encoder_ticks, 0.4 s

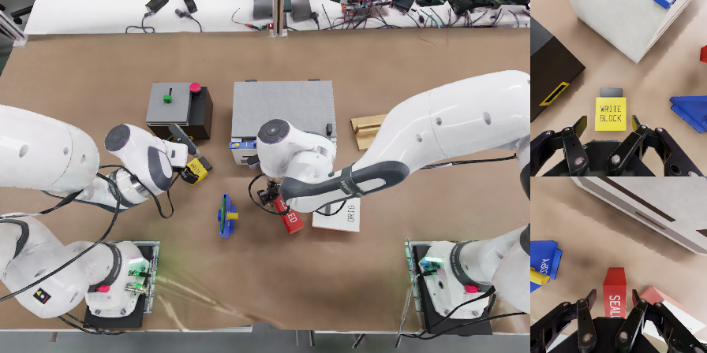R joints 38 27 30 -116 -9 131 47, 196 -3 88, -19 -9 -98, 43 -90 0, 71. L joints -38 3 -5 -162 -67 179 71, 316 320 59, 15 -18 -97, -77 -64 0, 85. Camera -14 35 938, 32 2 -95, 0 -100 -2
2482,2358,2386,734,1941,3537,2582,71,1613,2080,1986,202,1289,4081,2859,85

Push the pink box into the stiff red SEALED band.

2481,2356,2387,736,1942,3532,2581,72,1613,2080,1986,202,1289,4081,2859,85
